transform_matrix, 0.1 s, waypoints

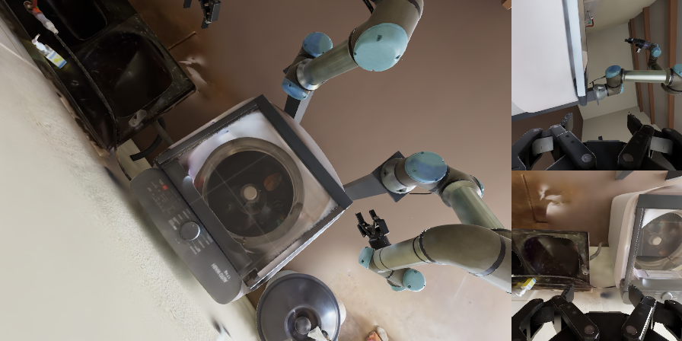R 369 -531 1015, 47 -2 -88, -1 100 -3, 88. L 221 326 614, -25 -97 0, -25 7 97, 88. Camera 607 87 1806, -11 -14 -98, -79 61 0
right matrix: -0.882 -0.012 0.471 0.369 -0.023 1.000 -0.017 -0.531 -0.470 -0.025 -0.882 1.015; gripper: 0.088
left matrix: 0.935 -0.250 -0.253 0.221 -0.244 0.067 -0.968 0.326 0.258 0.966 0.002 0.614; gripper: 0.088

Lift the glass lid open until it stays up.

left matrix: 0.959 -0.187 -0.212 0.220 -0.202 0.072 -0.977 0.325 0.198 0.980 0.032 0.609
